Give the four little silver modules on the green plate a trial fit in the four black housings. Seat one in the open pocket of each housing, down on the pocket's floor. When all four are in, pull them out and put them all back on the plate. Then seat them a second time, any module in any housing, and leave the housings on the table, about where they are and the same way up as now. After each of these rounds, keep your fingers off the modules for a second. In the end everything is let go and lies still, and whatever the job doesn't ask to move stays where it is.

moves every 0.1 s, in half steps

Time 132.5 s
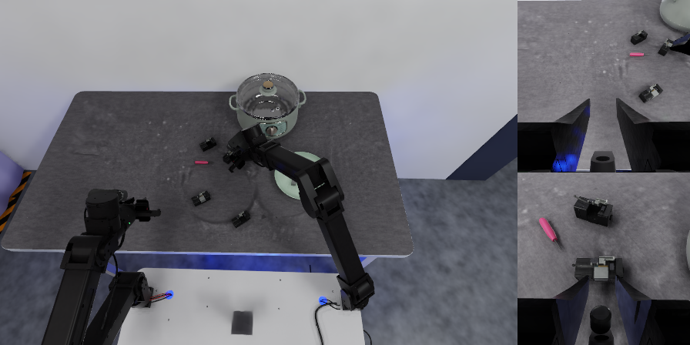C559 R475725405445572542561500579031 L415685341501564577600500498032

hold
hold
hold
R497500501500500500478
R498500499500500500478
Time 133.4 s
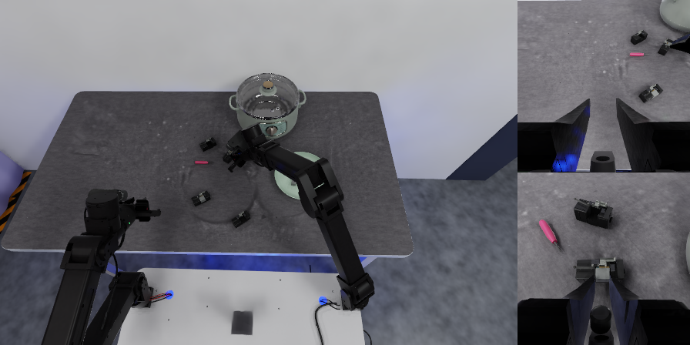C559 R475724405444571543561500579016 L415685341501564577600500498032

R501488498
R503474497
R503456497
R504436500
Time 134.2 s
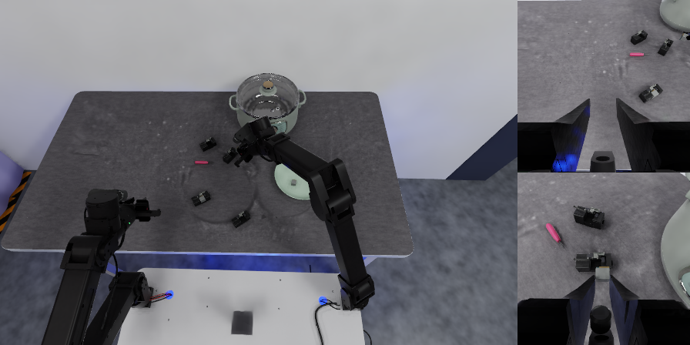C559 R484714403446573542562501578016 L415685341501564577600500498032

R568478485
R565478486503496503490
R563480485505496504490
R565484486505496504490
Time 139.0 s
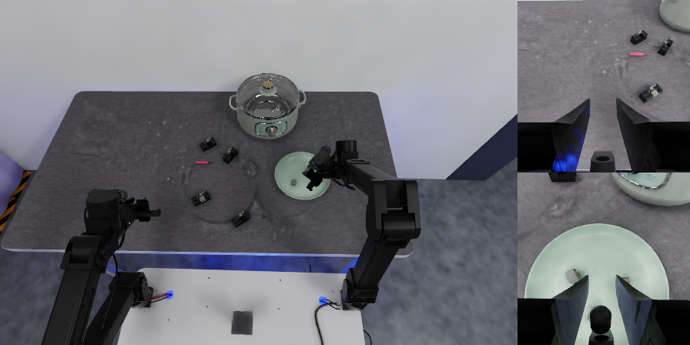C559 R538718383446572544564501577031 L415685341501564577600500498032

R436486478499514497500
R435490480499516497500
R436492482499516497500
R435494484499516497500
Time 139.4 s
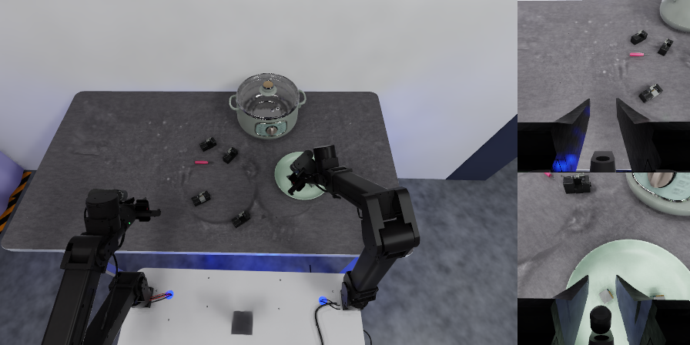C559 R524716378449573546568501573031 L415685341501564577600500498032

R435494484499516497500
R435494484499516497500
R435494484499516497500
R435494484499518497500
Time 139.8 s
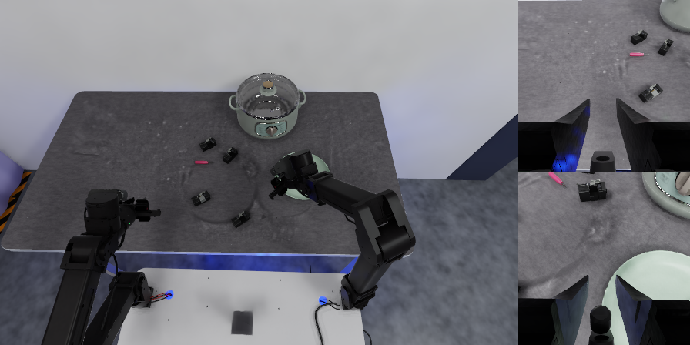C559 R513715374452574547572502570031 L415685341501564577600500498032

R435492486501518498500
R434494488501518498500
R433498490501516498500
R432500487499516497500
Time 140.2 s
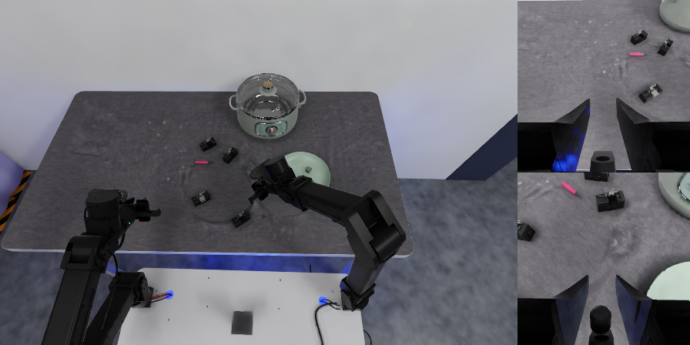C559 R497714369456575550576502565031 L415685341501564577600500498032

R435500486500518496500
R435502486500518496500
R435502486501518498500
R434504488501516498500
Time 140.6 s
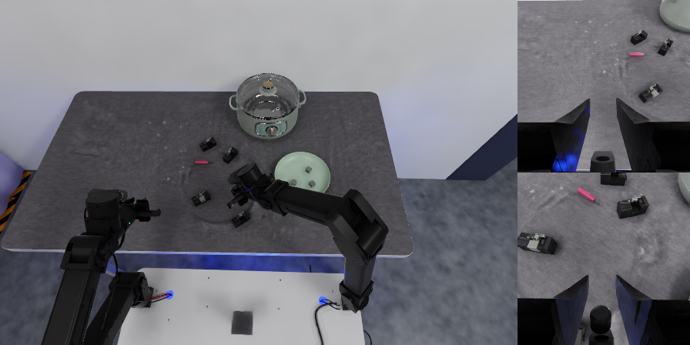C559 R484714365460576551580501560031 L415685341501564577600500498032

R434504488501516496500
R436506489500518496500
R437508487500518496500
R437510487500518496500
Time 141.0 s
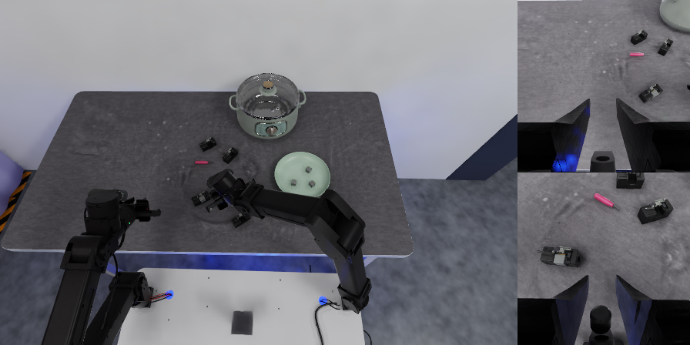C559 R468715361464577553584501554031 L415685341501564577600500498032

R440512488501516496500
R465510495501514496500
R471510498501512496500
R472510500503512497500
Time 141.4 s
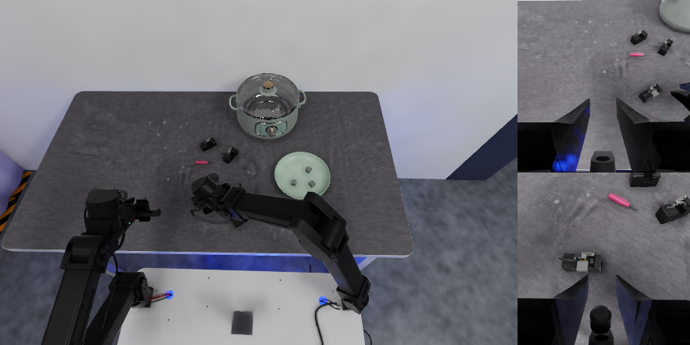C559 R459717359467577554586501550031 L415685341501564577600500498032

R470512499503510497500
R475512499503510497500
R487506501503508497500
R494508504503508497500
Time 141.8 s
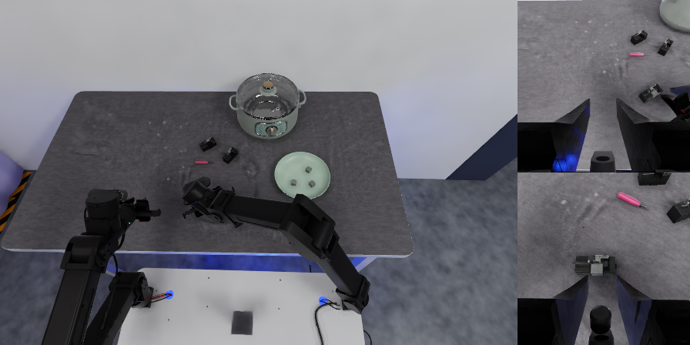C559 R454718357468578554587501549031 L415685341501564577600500498032

R495510507503508497500
R493514508503508497500
R492514505503506497500
R492512505503506497500
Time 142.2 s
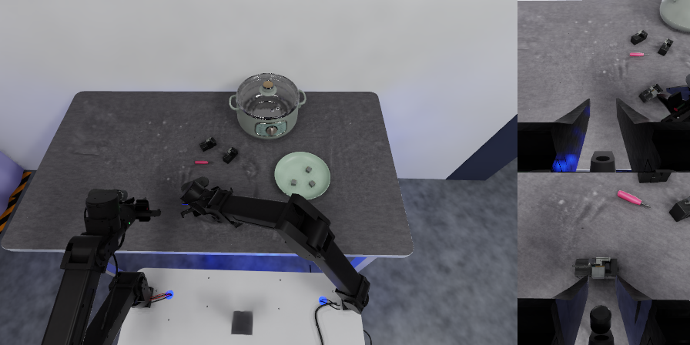C559 R452720358470578555588502547031 L415685341501564577600500498032

R492510505503506497500
R496508505505506498500
R500506504506506496500
R503504508505506498500
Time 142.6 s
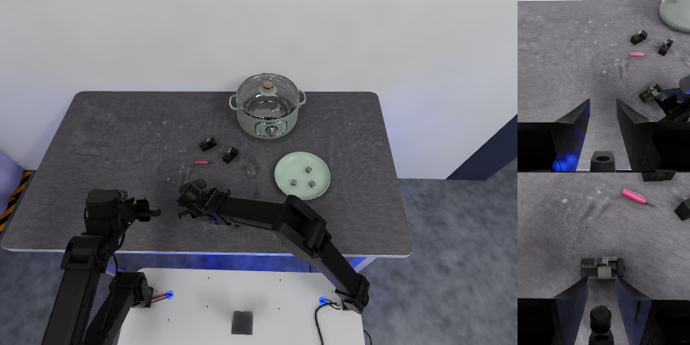C559 R451721357470578555589501546031 L415685341501564577600500498032

R503504508503506497500
R503502508503504497500
R503502508503504497500
R504502506
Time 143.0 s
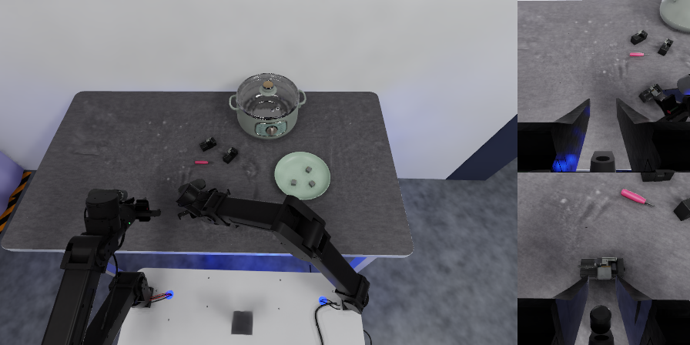C559 R451721357471578556589500546031 L415685341501564577600500498032

R503502503
hold
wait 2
R500504504
R501508509502498501500
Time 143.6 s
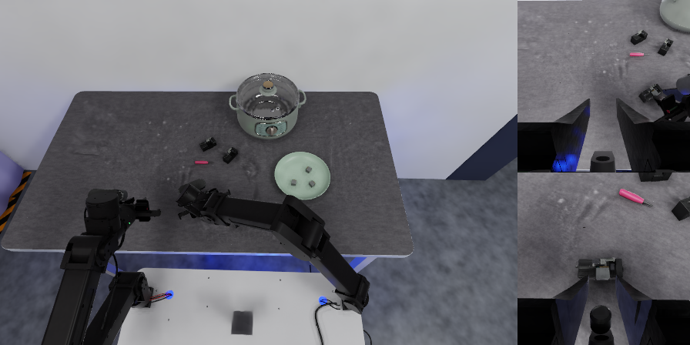C559 R451722358472578557589499545031 L415685341501564577600500498032

R502508507
R499510504
R497514501
R497514501
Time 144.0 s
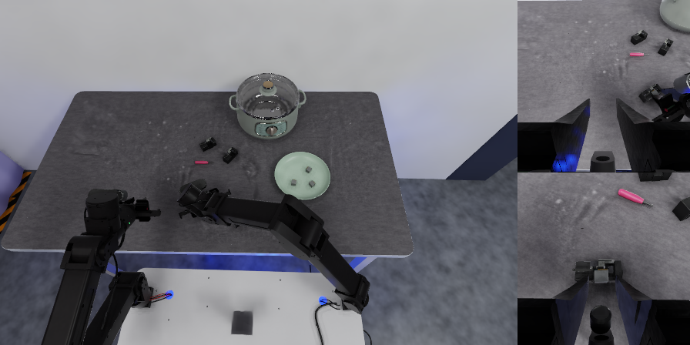C559 R451723359472577557590500545031 L415685341501564577600500498032

R500508500
hold
R500504500
R500504500
hold
R501504498
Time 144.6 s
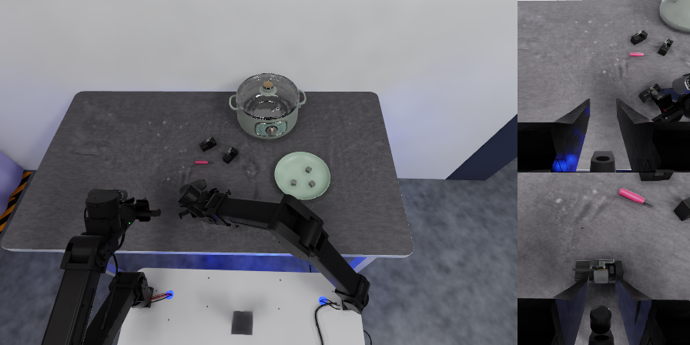C559 R451724359471577557589500545031 L415685341501564577600500498032

hold
hold
hold
hold
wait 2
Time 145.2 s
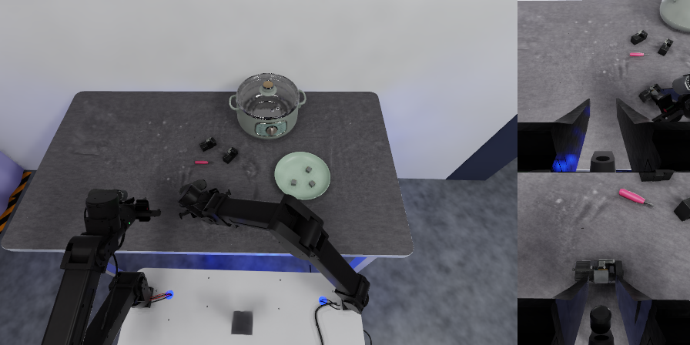C559 R451724359471577558589500545031 L415685341501564577600500498032

R501502498498498499478
R502502501498498499478
R506502502501500496486
R503500503501502498493
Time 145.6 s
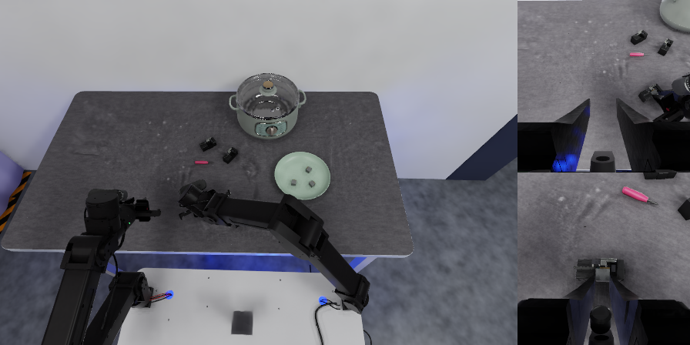C559 R450724358470577556589501546016 L415685341501564577600500498032

R503500503501502498493
R504500501501502498493
R504486501
R504472501
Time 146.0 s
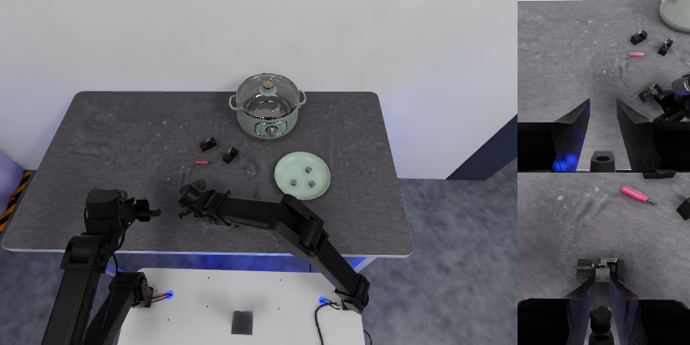C559 R451724358472578556589499546016 L415685341501564577600500498032

R504450501
R500430500
R510424508504500506490
R523432513504498506490
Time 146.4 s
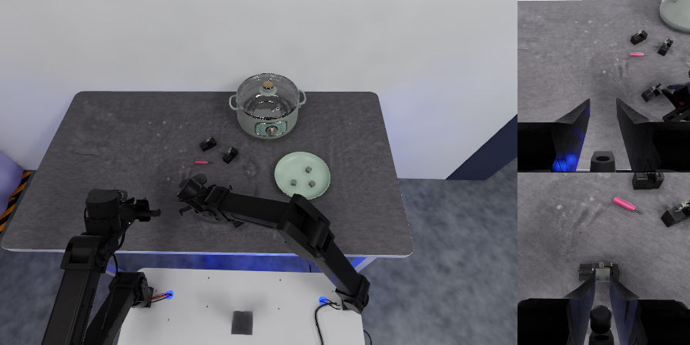C559 R453716359473578556589498545016 L415685341501564577600500498032

R543450521
R552460522
R552466522500496506490
R548468525501496509490
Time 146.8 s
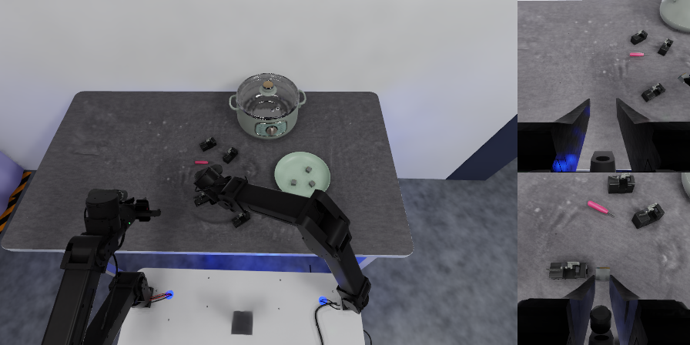C559 R467711364475579556590496544016 L415685341501564577600500498032

R548472525501496509490
R550476525503496510490
R548476525503494510490
R548478527503494508490
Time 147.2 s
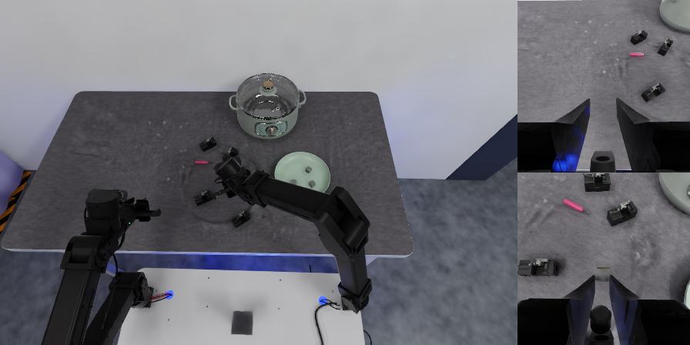C559 R480710369475579556590497544016 L415685341501564577600500498032

R548480527503494508490
R550482527503494508490
R550484527503494508490
R549484529505496508490
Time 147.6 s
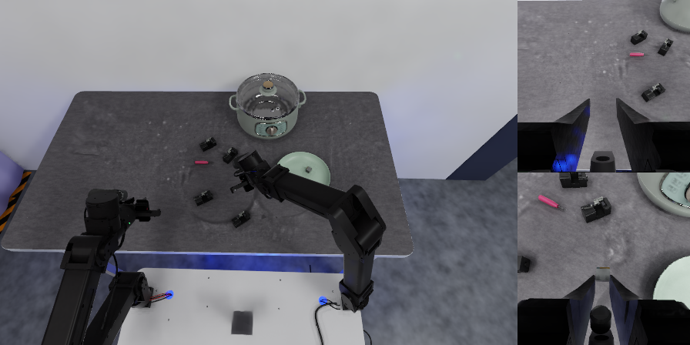C559 R493710374475580555590497544016 L415685341501564577600500498032

R547486528505494508490
R547486528505494508490
R548488531505494508490
R548490531505494508490
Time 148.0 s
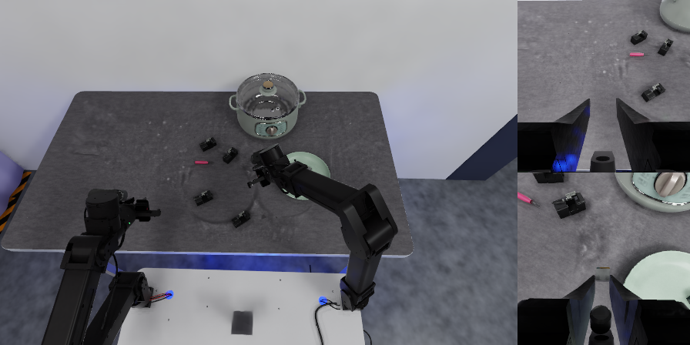C559 R506712379475580555590498544016 L415685341501564577600500498032

R548492531505494508490
R546492530505494508490
R544494530507494509490
R546496530508492507490
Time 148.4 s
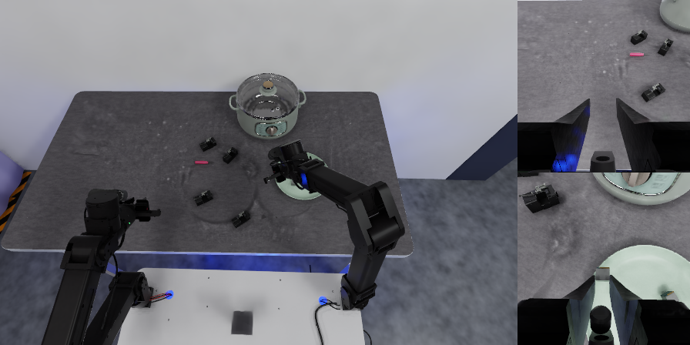C559 R519715384475580555590499544016 L415685341501564577600500498032

R542500531508492507490
R538504529506494507490
R516500519506494507490
R509500516506494507490
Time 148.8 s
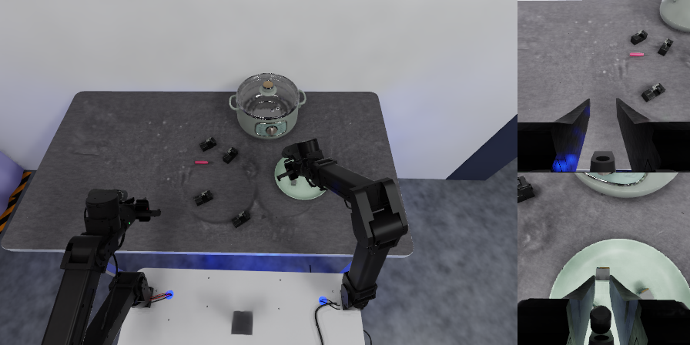C559 R528718388475580555590499544016 L415685341501564577600500498032

R508502518506494507490
R501500513506492507490
R500500513506494507490
R493500512506494507490
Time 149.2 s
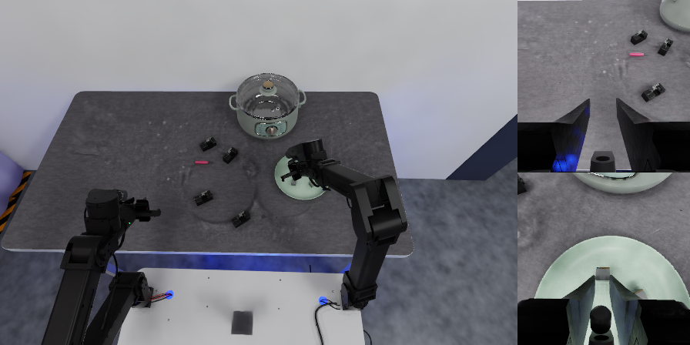C559 R531721389474579555589499545016 L415685341501564577600500498032

R492500510506496507490
R490498509506496507490
R486496508506494507490
R486496508506494507490
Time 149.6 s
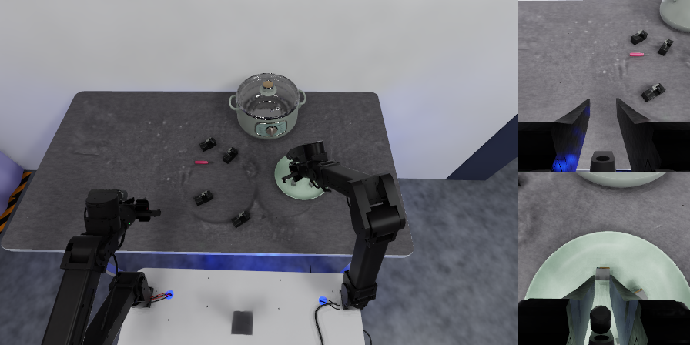C559 R532724389473580554589499545016 L415685341501564577600500498032

R486498508507496505490
R486498508507496505490
R486496508507496505490
R486490508506496507490
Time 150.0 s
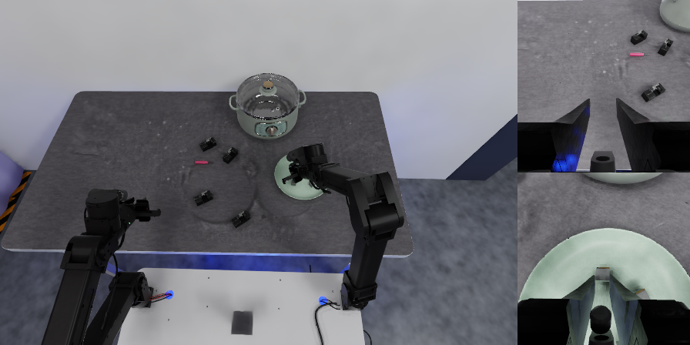C559 R532726389473579555589499545016 L415685341501564577600500498032

R486488508504496506490
R485488505504496506490
R485488505505496504490
R485488505505496504490
R490490505505498504490
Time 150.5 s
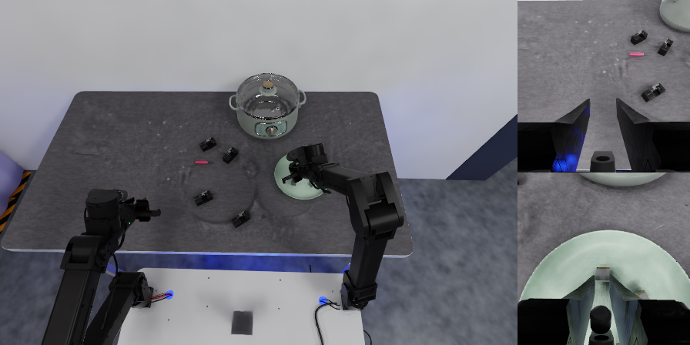C559 R532726390472579555589499545016 L415685341501564577600500498032

R492492503
R495494502
R497496501
R498496499
hold
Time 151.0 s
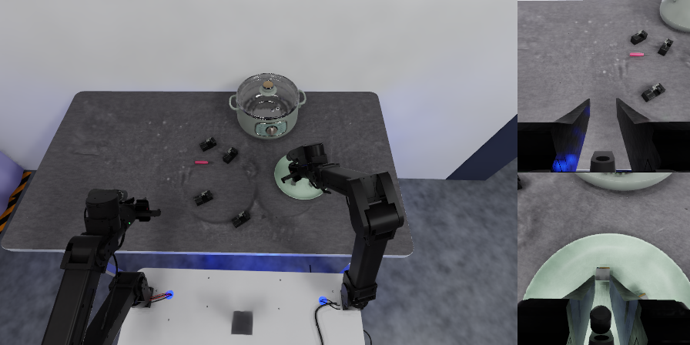C559 R531725390471578556589500546016 L415685341501564577600500498032

hold
hold
hold
R502500501500500500516
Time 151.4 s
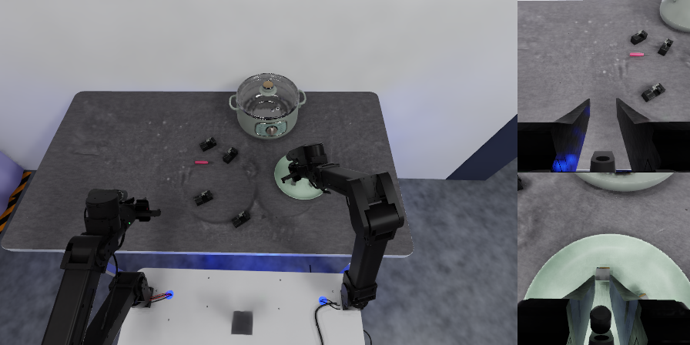C559 R531725390471577556589500546017 L415685341501564577600500498032

R501498503500500500516
R501490496500500500513
R503482493
R506484489
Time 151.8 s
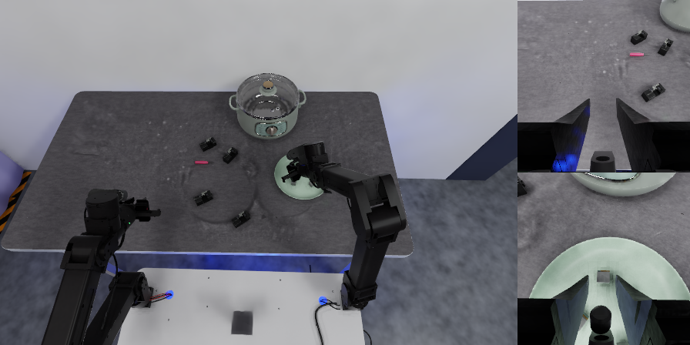C559 R531722390471577557589499546031 L415685341501564577600500498032

R508494486
R508498484
R508496484
R508494484
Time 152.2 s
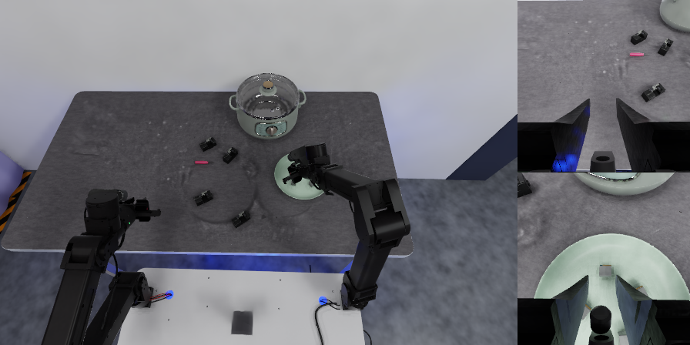C559 R531721388470577557589500546031 L415685341501564577600500498032

R509496486
R505500493
R503502497
R503504497
R503504497
R503504499
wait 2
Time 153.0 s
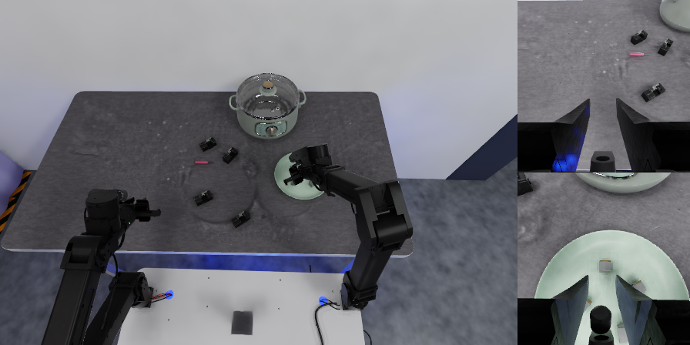C559 R532720386471577556589500546031 L415685341501564577600500498032

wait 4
R500508504
R499514508500502500500
R500518513
R499514515502504501500
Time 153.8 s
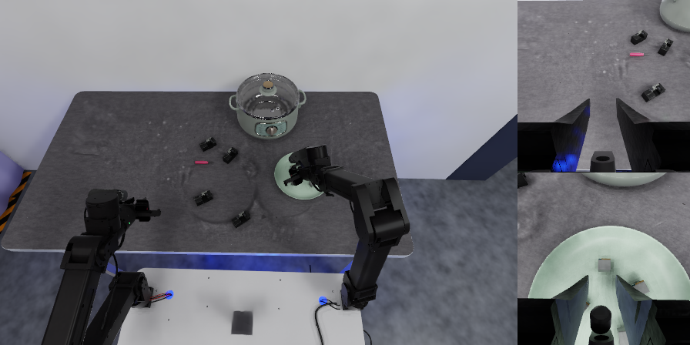C559 R532724387471578555589500546031 L415685341501564577600500498032

R500508511
R498506510
R498506512
R498506510
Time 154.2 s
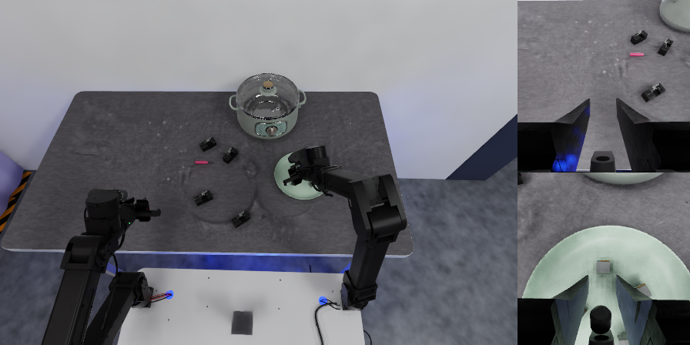C559 R532726388471578556589501546031 L415685341501564577600500498032

R498506512
R497508514
R498506510
R500500506
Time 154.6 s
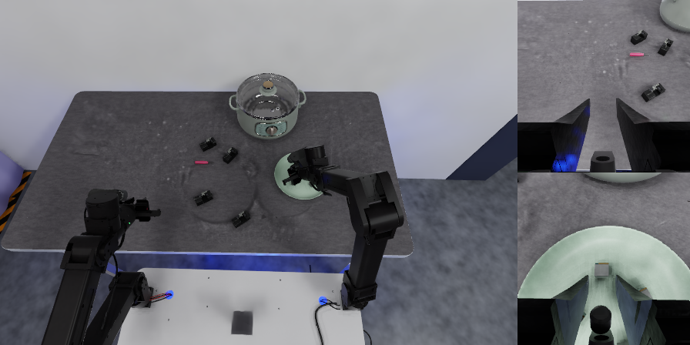C559 R532727389471578556589501545031 L415685341501564577600500498032

R500498504
R500498504
R500498504
R500498504
hold
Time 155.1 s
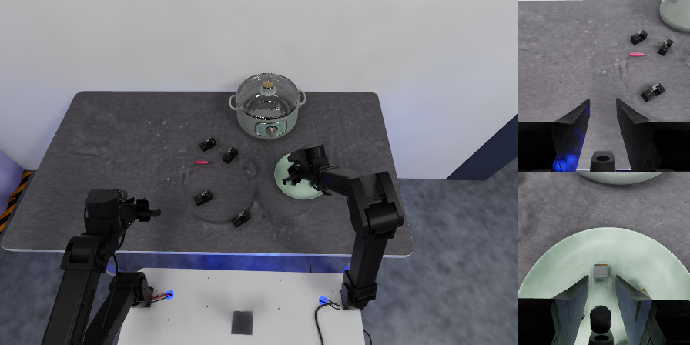C559 R532727390472578556589500545031 L415685341501564577600500498032

hold
hold
hold
R500500500498500499478
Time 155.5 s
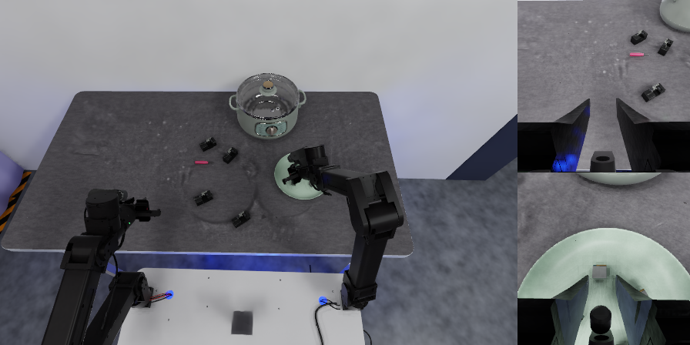C559 R532727390472577557590500544027 L415685341501564577600500498032

R500500500498500499478
R501502498498500499486
R501502498498500499493
R502490494500500500493
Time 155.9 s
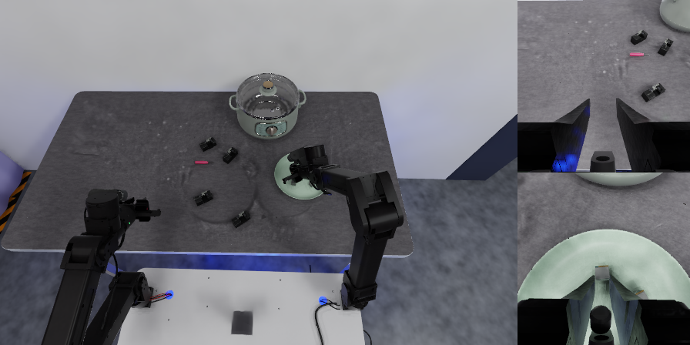C559 R532726390472578557590500544016 L415685341501564577600500498032

R503480493500500500493
R493464485
R482452478502500501490
R464454469503500503490
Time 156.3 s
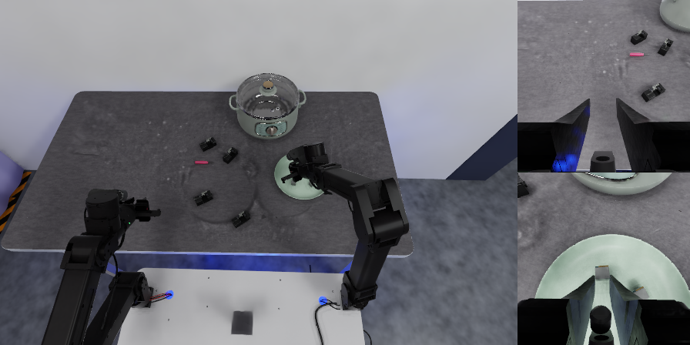C559 R530720388472577557590500544016 L415685341501564577600500498032

R454462463
R446472461501500503490
R445474460504500501490
R442478461
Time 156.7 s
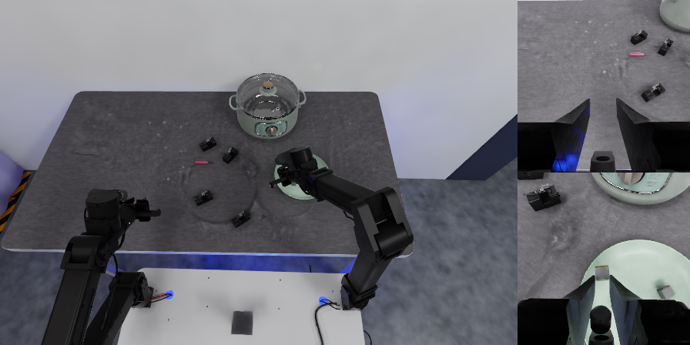C559 R519715380470576558589500546016 L415685341501564577600500498032

R441480463506502502490
R442482465505502504490
R442484467505502504490
R438484470505504504490
